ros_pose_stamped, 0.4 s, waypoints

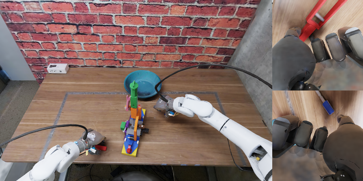R 602 -144 49, 16 -21 -96, -81 -59 0, 36, tips -22 -133 248, -19 -179 249, -3 -137 150, 18 -140 143, 34 -151 127. L 395 205 13, 0 0 -100, 99 -14 0, 27, tips -45 148 237, -45 183 237, -19 146 142, 0 150 131, 19 159 122. Camera 41 8 890, 66 1 -75, 2 -100 0
right_pose: {position: {x: 0.6020, y: -0.1437, z: 0.0494}, orientation: {x: 0.884, y: -0.447, z: 0.120, w: 0.058}}
right_gripper: {position: 0.0362}
right_thumb: {thumb_x: -0.0215, thumb_y: -0.1334, thumb_z: 0.2482}
right_index: {index_x: -0.0190, index_y: -0.1793, index_z: 0.2492}
right_middle: {middle_x: -0.0033, middle_y: -0.1371, middle_z: 0.1501}
right_ring: {ring_x: 0.0182, ring_y: -0.1403, ring_z: 0.1428}
right_little: {little_x: 0.0343, little_y: -0.1514, little_z: 0.1266}
left_pose: {position: {x: 0.3954, y: 0.2046, z: 0.0131}, orientation: {x: 0.754, y: 0.657, z: -0.001, w: 0.002}}
left_gripper: {position: 0.0271}
left_thumb: {thumb_x: -0.0448, thumb_y: 0.1478, thumb_z: 0.2368}
left_index: {index_x: -0.0445, index_y: 0.1829, index_z: 0.2368}
left_middle: {middle_x: -0.0191, middle_y: 0.1458, middle_z: 0.1419}
left_ring: {ring_x: 0.0000, ring_y: 0.1501, ring_z: 0.1313}
left_little: {little_x: 0.0189, little_y: 0.1588, little_z: 0.1221}

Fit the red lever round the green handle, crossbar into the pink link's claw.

right_gripper: {position: 0.0355}
right_index: {index_x: -0.0190, index_y: -0.1794, index_z: 0.2493}
right_middle: {middle_x: -0.0034, middle_y: -0.1372, middle_z: 0.1500}
left_pose: {position: {x: 0.3979, y: 0.2057, z: 0.0128}, orientation: {x: 0.754, y: 0.656, z: 0.001, w: 0.003}}
left_gripper: {position: 0.0000}
left_thumb: {thumb_x: -0.0424, thumb_y: 0.1526, thumb_z: 0.2348}
left_index: {index_x: -0.0426, index_y: 0.1777, index_z: 0.2351}
